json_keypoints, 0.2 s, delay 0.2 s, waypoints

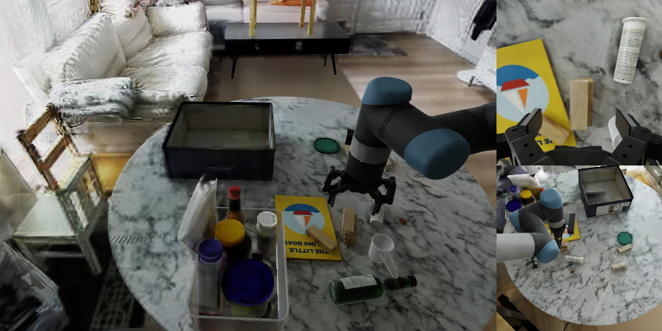R 601 -74 83, 1 -1 -100, -82 -57 0, 85. Camera 359 434 613, 60 -49 -63, -63 -78 0
{"arm": {"points": [600.6, -73.6, 203.4, 644.7, -44.6, 83.5, 558.2, -104.1, 83.4]}}

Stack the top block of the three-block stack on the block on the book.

{"arm": {"points": [601.7, -72.6, 198.7, 645.2, -43.5, 78.6, 558.8, -103.0, 78.7]}}
